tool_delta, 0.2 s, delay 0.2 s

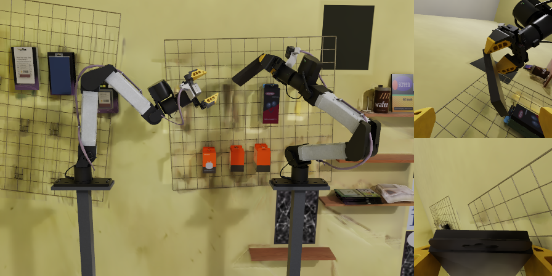R 225 25 1501, -67 -43 61, 50 35 79, 65. L 10 108 1448, 87 -48 9, 49 83 -26, 87. Camera 667, 0 21 98, 100 -1 0

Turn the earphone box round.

R493461510538499516490 L500500500500500500499
